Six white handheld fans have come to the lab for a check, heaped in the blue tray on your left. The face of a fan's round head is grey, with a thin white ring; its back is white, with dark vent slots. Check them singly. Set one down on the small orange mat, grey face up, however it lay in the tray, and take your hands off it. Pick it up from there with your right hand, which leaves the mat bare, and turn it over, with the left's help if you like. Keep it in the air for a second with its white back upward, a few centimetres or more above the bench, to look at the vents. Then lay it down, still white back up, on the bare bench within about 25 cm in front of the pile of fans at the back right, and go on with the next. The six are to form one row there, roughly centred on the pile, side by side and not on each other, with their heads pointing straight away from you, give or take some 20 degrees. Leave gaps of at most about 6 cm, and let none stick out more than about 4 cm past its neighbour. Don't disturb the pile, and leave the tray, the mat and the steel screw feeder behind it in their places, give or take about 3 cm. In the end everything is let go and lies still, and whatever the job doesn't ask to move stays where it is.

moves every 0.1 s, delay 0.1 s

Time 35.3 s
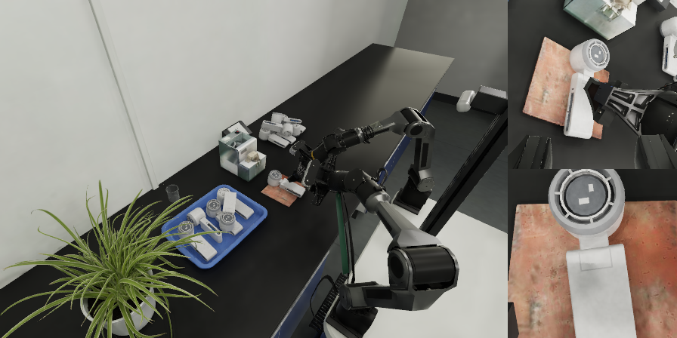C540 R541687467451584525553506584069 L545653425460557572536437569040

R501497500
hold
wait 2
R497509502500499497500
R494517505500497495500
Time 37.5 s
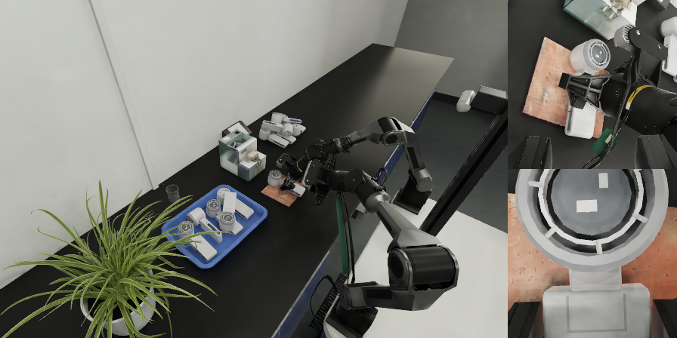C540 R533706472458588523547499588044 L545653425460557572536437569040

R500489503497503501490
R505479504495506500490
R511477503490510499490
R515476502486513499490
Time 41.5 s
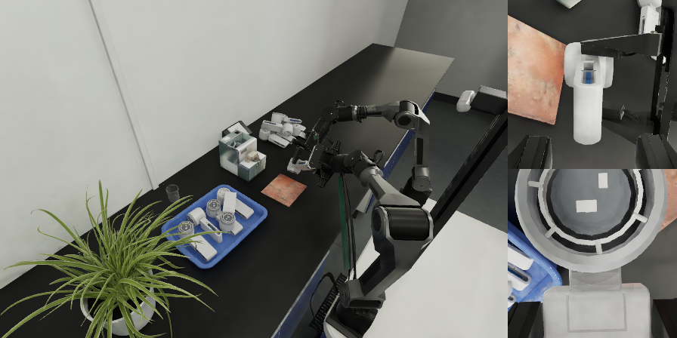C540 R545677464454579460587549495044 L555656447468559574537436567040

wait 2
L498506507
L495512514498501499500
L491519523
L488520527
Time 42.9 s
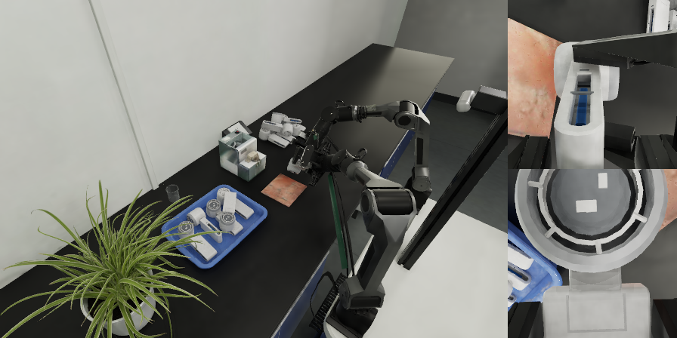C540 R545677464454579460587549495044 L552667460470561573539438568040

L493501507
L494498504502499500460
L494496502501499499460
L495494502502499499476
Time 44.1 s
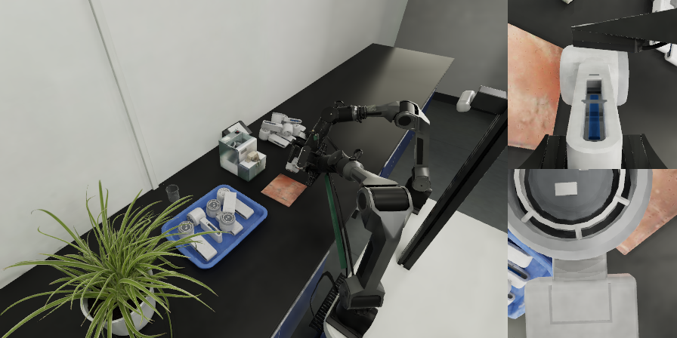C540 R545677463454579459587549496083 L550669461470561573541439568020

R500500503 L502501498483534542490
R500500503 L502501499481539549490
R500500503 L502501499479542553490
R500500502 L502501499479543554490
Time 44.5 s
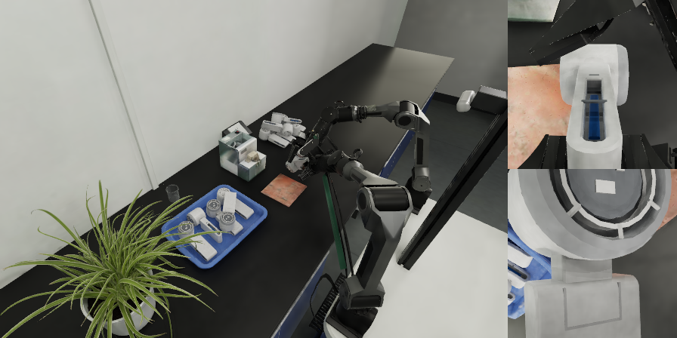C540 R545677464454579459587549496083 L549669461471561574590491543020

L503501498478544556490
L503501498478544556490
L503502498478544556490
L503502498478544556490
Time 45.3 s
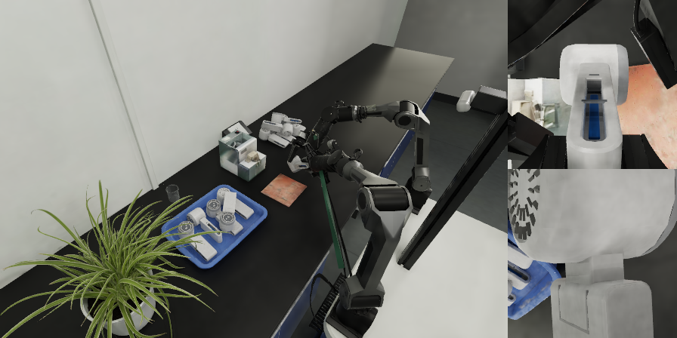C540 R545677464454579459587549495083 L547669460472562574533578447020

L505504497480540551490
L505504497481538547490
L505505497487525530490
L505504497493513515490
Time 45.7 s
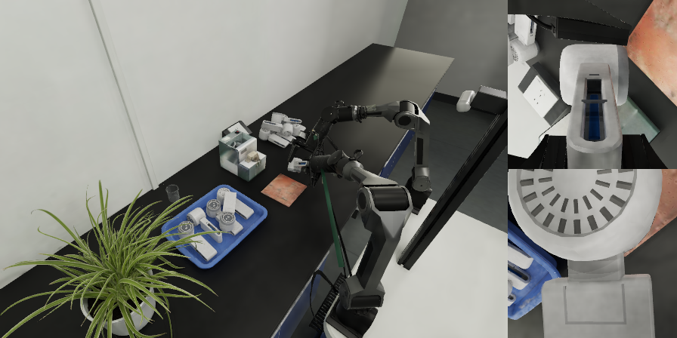C540 R545677464454579459587549495083 L546668461471562573464563432020

L506504497497504503490
L506504497
L506504497
L506504497
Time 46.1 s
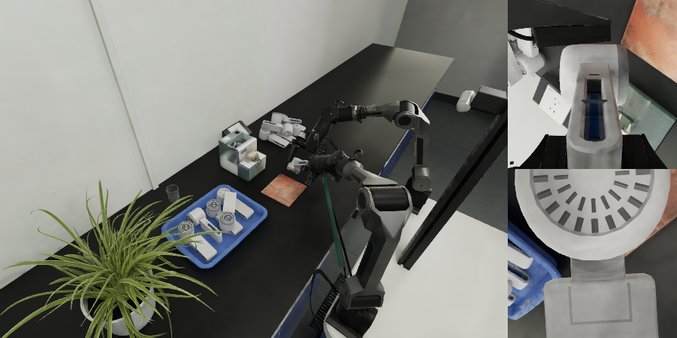C540 R545677464454579459587549495083 L547668461471562573461562432020

L504503497
L503502498
L501500498
hold
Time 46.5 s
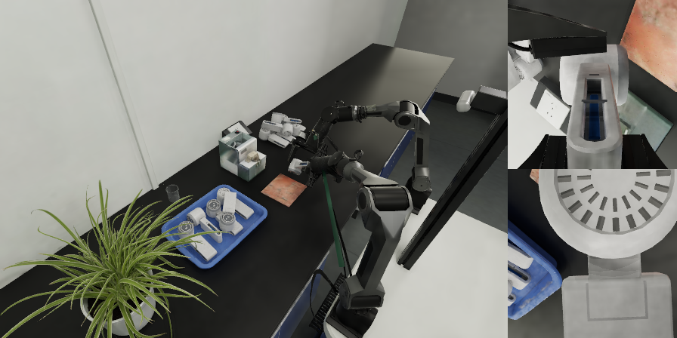C540 R545677464454579459587549495083 L548669460472563572462562431020

hold
hold
hold
hold
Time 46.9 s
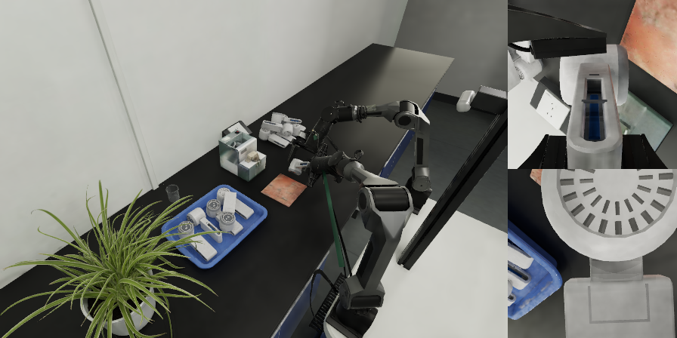C540 R545677464454579459587549495083 L548669460472563572462562431020

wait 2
R501504501
R502508502
R503510502
R504512502
R502510502501500500460
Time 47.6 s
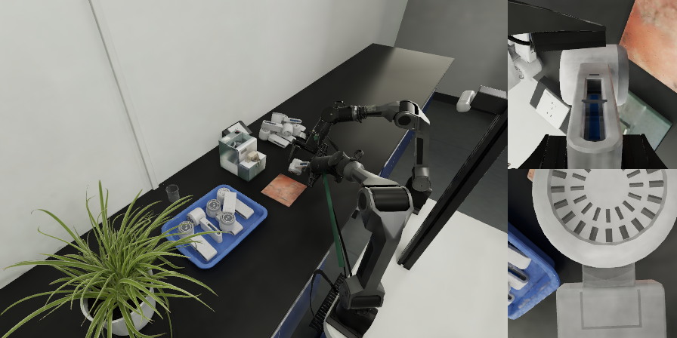C540 R546678464454579459587549496083 L548669460472563572462562431020

R501507502501500500460
R500505501500501500460
R500505501500501500460
R500504502500501500460
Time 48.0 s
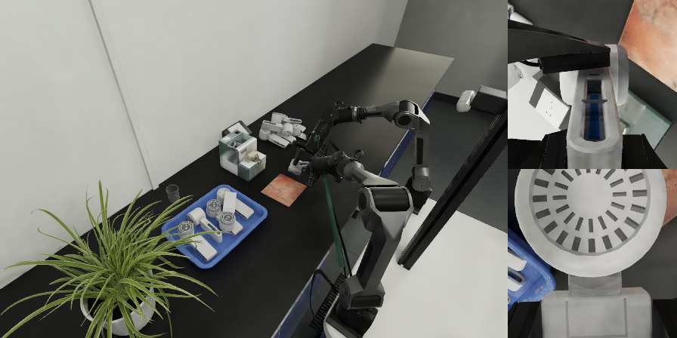C540 R546679464454579459587549496044 L547669460472563572462561431020

R500504502500501500460
R500504502501501500460
R500504502 L501500501501500500516
R500503502 L501500501501500500516
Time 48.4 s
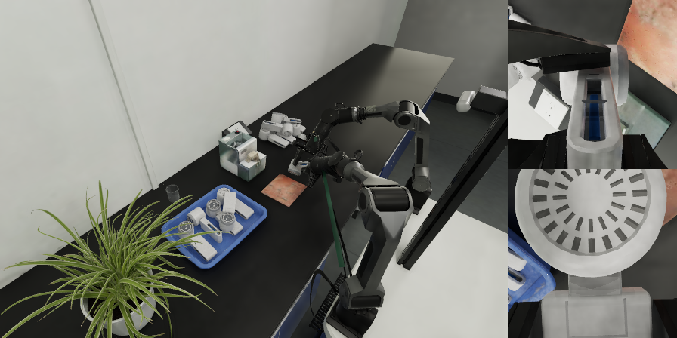C540 R546680464454579459587549496044 L547669460472564572462561431023

R500502502 L501500501501500500512
hold
R500498499 L500502501
R500498499 L500502500
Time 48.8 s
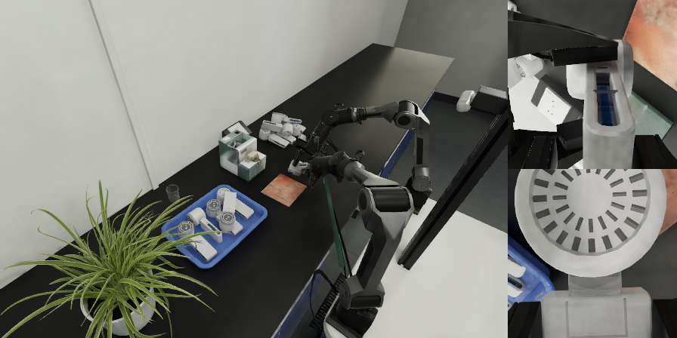C540 R546681465454579460587549495044 L548668460472563573462562432035

R500498499 L503496493
R500497499 L505488485
R501498509502498502490 L505484477499498499500
R503499519505497503490 L503483471498497498500
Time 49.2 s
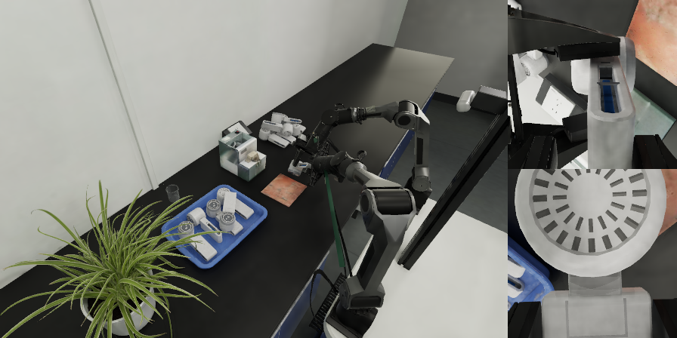C540 R546681465454579460587549496044 L549665457472562574461563433035

R505500530508496505490 L490495472497492494500
R506501536510495505490 L477508473495488491500
R508502539511495505490 L469518475494485488540
R508502540512495505490 L464521476494483487540
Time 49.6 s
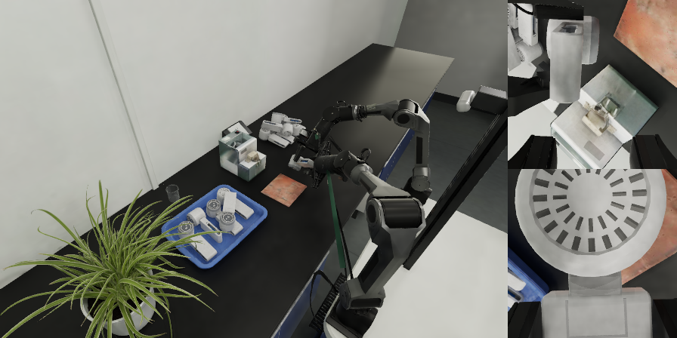C540 R548681476451580465585553503044 L545662449470564570474565429050

R508502540512494505490 L465521476495483486531
R508502540512494505490 L466521476495482485512
R508502541513495505490 L468521476496482484500
R508502541513495505490 L469521476497482484500
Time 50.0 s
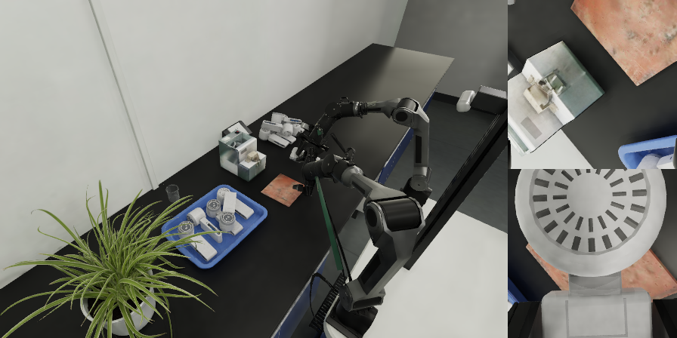C540 R552683489449582472582556514044 L534667442467571562499565424080

R508501541513495504490 L470521475498482483500
R508501541513495504490 L472520475498483483500
R509501541513495503490 L474519476499483483500
R510501541514495503490 L476519476500483483500
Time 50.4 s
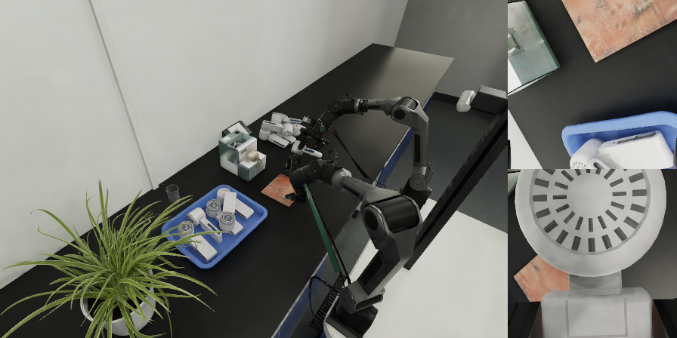C540 R555684502448583479579556525044 L525671434468577556525564427080

R511501541514495503490 L477519477501482482500
R511500541514495502490 L478518477502482482500
R512500542513495502490 L480517478503482482500
R513500541513495501490 L481517478503483482500
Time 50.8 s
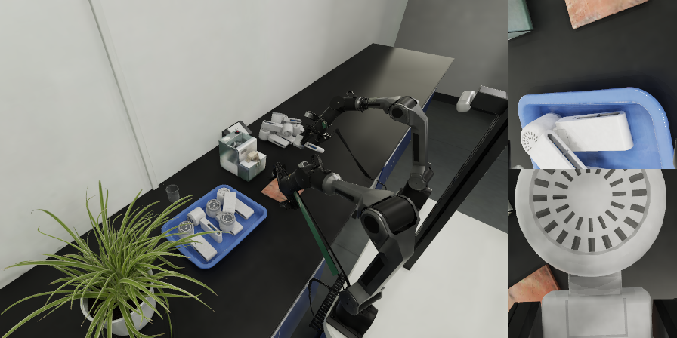C540 R560686515447584486576554537044 L517674426470580552549560437080

R514500540513495501490 L482517479504483482500
R515500539513495501490 L483516479504483482500
R516499539514495500490 L484516480505482481500
R517499540514495500490 L485515480506482481500
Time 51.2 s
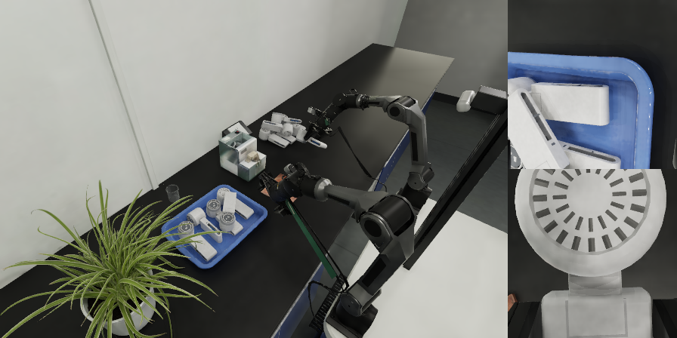C540 R565687527448585493574549546044 L510676419472581552569555453080

R518498540514495500490 L486515481507483481500
R518498540514495500490 L486515481508483481500
R519498539514495499490 L487513482509483481500
R519497539514496499490 L487513483509483482500
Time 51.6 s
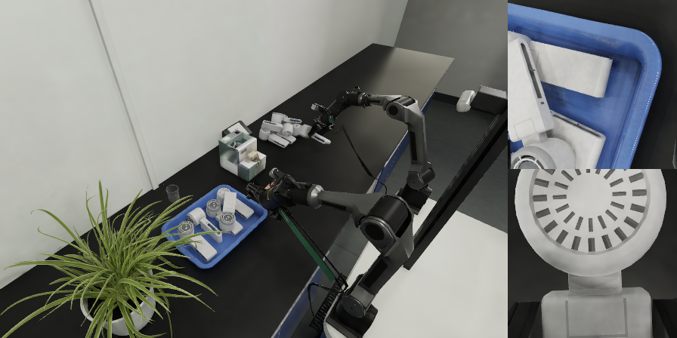C540 R572689539449586500571542556044 L503677413473579554584547473080

R520497539513496499490 L487512483510483482500
R521496539513496498490 L487511483511483482500
R522496538513495498490 L487509484512483482500
R523496537513495497490 L487508485513484482500
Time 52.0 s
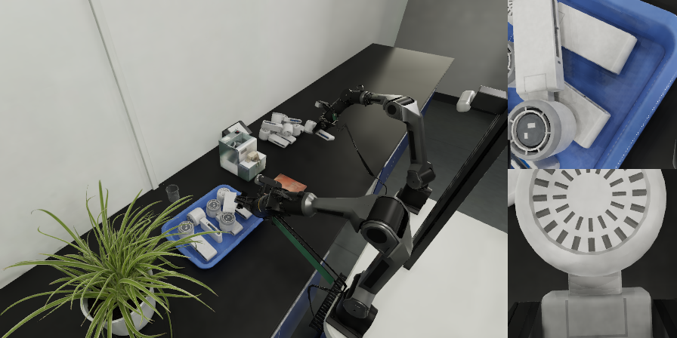C540 R580690552451587508569533564044 L495677406470576558593537499080

R524496536513495497490 L487507484514484483500
R524495535512495497490 L487506484515484483500
R525495534512495496490 L488504485515484484500
R525494534512495496490 L488503486516485485500
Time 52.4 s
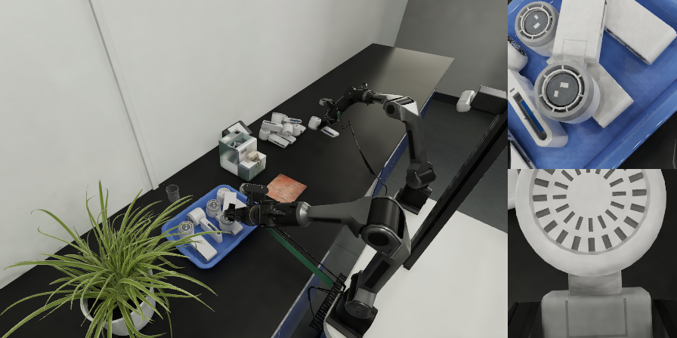C540 R588692563454588514567524571044 L488676398465571561594527523080

R526494533512495496490 L491503488515487486500
R526494533511495496490 L493503491514490487500
R527494533511496495490 L500505498511495489500
R526493530511496495490 L505506504508499491500
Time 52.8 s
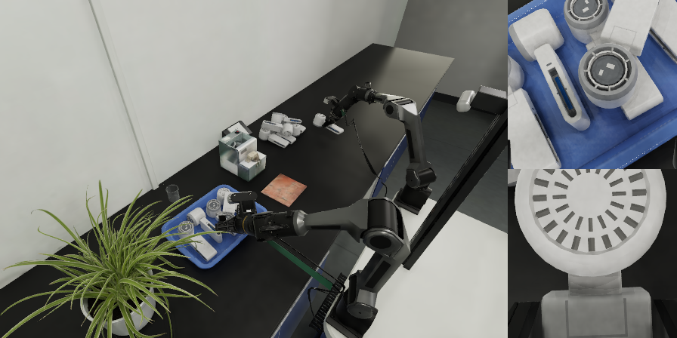C540 R596693572456588519564516575044 L483675393460568562591520537080

R519491522509497496490 L508506508507501492500
R516490519508497497490 L509507508506502492500
R514489517507497497490 L509507508506502492500
R513489517507498498490 L509507508506502493500
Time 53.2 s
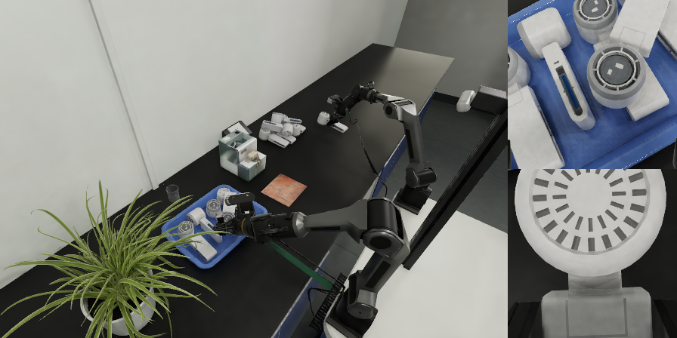C540 R602694578459589522562510578044 L483675393461567563591518537080

R512489515507498498490 L508505508505501494500
R509489512507499498490 L505502505503501496500
R508488511506499498490 L503500503
R507487511506499499490 L502500502
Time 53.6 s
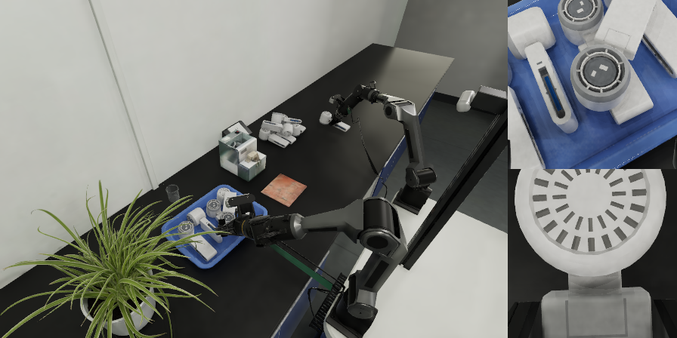C540 R605695581461589523561507579044 L485677395465567566592512537080

R508487511506499499490
R508487511506499499490
R508487511506499499490
R505486509506499499490
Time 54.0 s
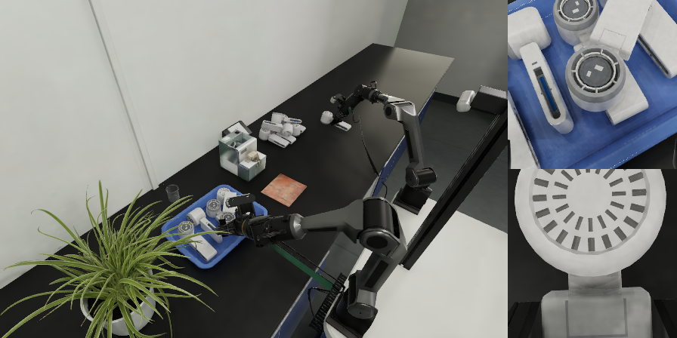C540 R608696584461589524560505580044 L486677395465567566592512537080

R503486507506499499490
R502486505505500499490
R501486505505500500490
R501486505505500500490
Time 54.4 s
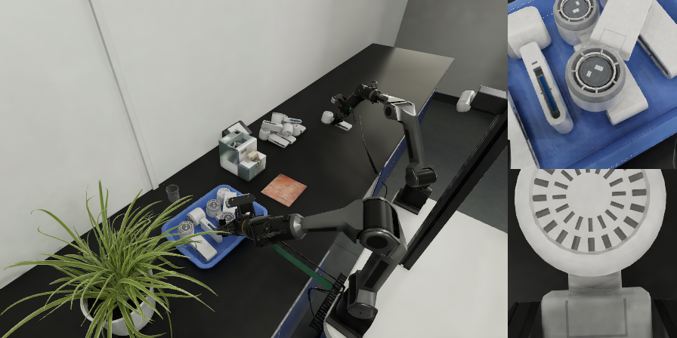C540 R608696584462589524560504580044 L486677395465567566592511537080

R501485505505500500490
R500486505504500500490
R500487504504500500490
R500489504503500501490
R499493502
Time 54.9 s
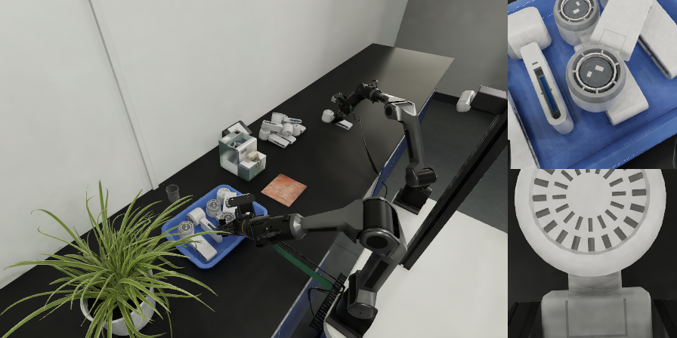C540 R609693585462589526559501581044 L486676395465567566592511537080

R499497502
hold
hold
hold
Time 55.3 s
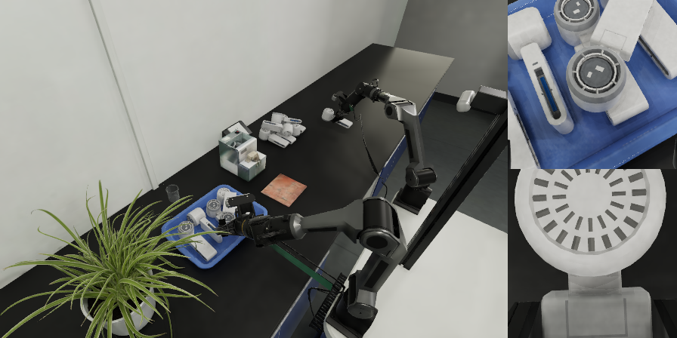C540 R609692585462588527559501581044 L486676395465567566592511537080

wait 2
L497505507
L493510515501501500500
L490517521
L488521525501501501500
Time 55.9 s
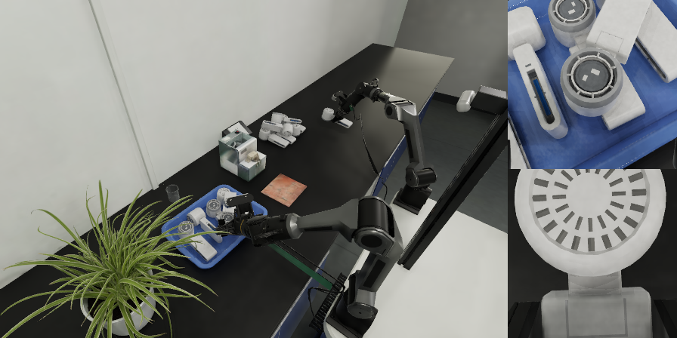C540 R608692585461588528559501581044 L484681400468567567593508536080

L487522524
L488521522
R501510500 L489517520
R500518500500501500490 L489514519
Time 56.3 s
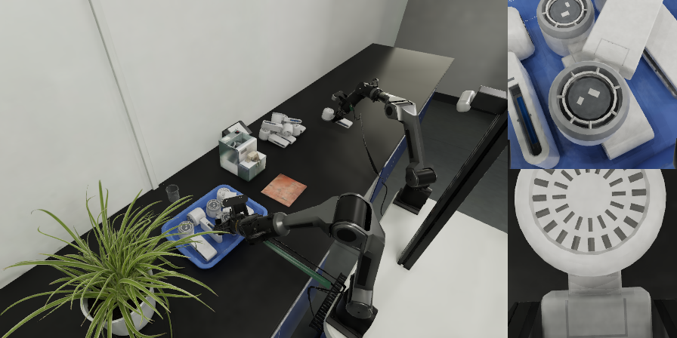C540 R608692586461588528559500581044 L480689407468567567593508537080

R501528499 L489511518500500503500
R502535498 L490508517500501503500
R502533498 L492505515500501504500
R502530498499501499490 L493503514500501504500
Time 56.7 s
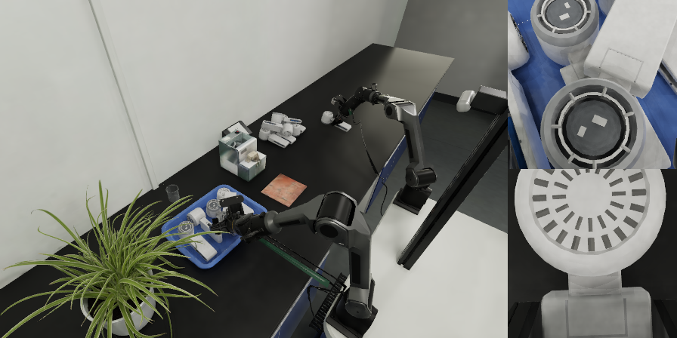C540 R609700586461587529560500580044 L477694412467567567592507538080

R501524498 L494502512500501504500
R501519498 L495501511500502503500
R500514497499500499514 L498497508500502503460
R500510497499500499513 L500494505500502503460
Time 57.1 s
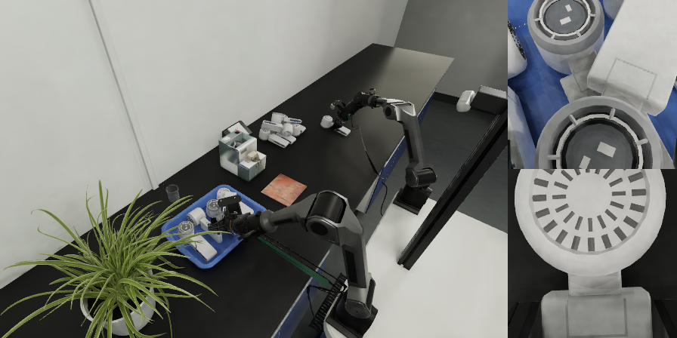C540 R609705586462587530561500579045 L475697415466567567592508538066

R500508496498500499510 L501492503500502503460
R500508495 L501492502500502503460
R500508494 L501492502500502504460
R500508494 L501492502500502504460
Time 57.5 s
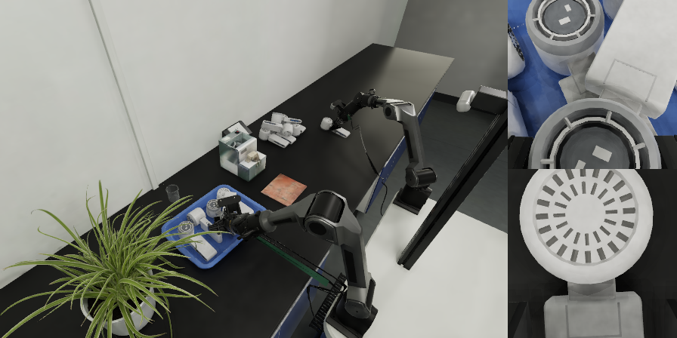C540 R609705587462587531561499579056 L475697415466566567592508538055

R502498493 L503486501500502502490
R505487491 L505480499
R507472487 L505469499
R507459485 L504460500
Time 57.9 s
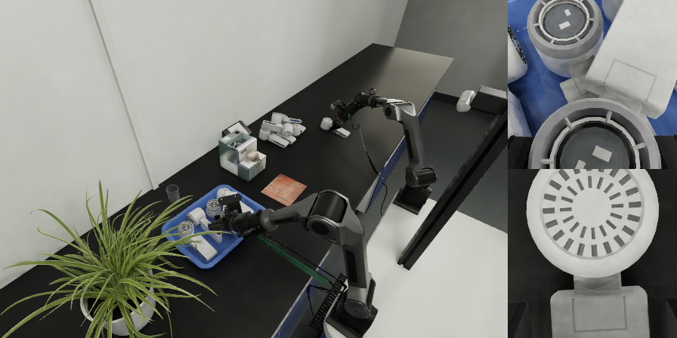C540 R609702585462588529561501579056 L476694414466567566592510538055

R507460486 L503464501
R506469487 L502473500
R505478489 L501483499
R505485490 L499486499
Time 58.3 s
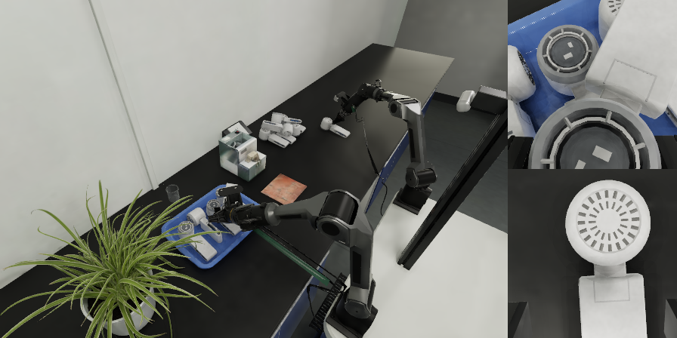C540 R610690582461587530561500579056 L477686415467567567593509536055

R504489491 L498487498
R504491492 L497488498
R503493493 L497490498
R503493493 L497491499
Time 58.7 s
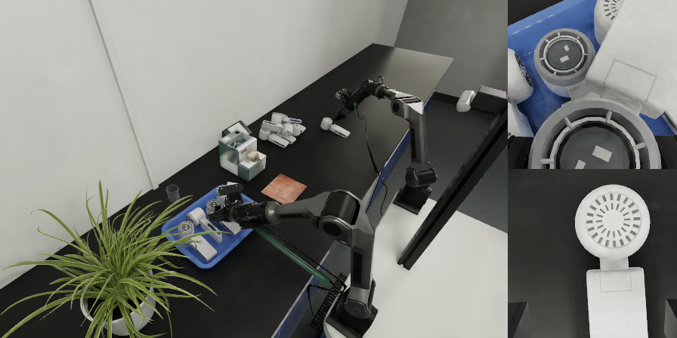C540 R611686580461587530561500579056 L477685415468567567593509535055

R503493493 L497491499
R503493493 L496491498
R502496494 L496493498
R502499495 L498496499
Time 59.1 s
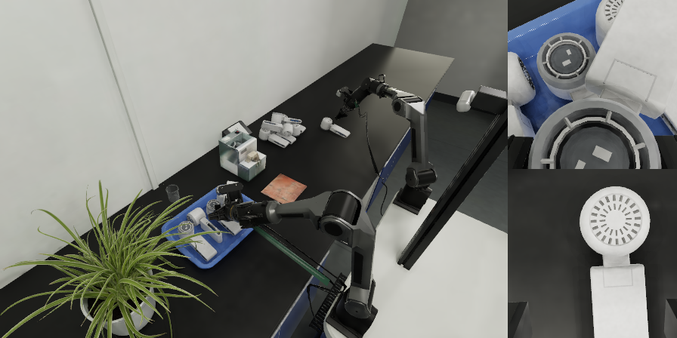C540 R611683579461587530561500579056 L477683415467566568593510536055

R502501496
R502502497
R502502497
R502502497
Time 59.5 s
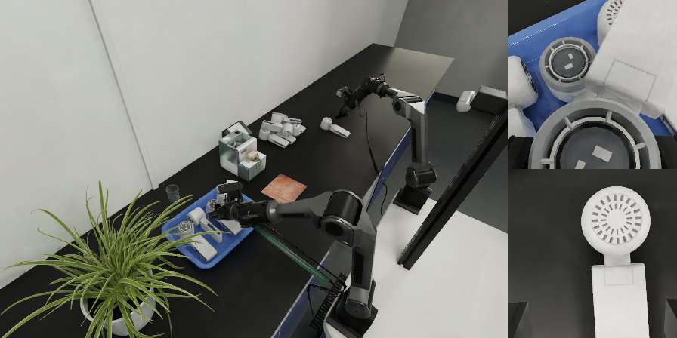C540 R611683579462588529561500579056 L477683415467566568593510536055

R501501498
R501501498
hold
hold
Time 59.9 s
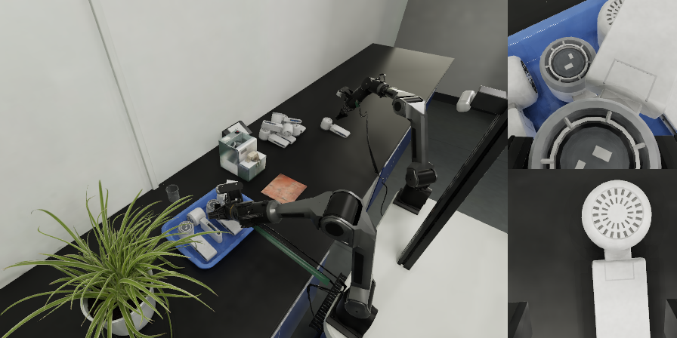C540 R612683578462588529561500579056 L477683415467566568593510536055

hold
hold
L503500509499503500490
L507500519498507501490
L512501529498512501490
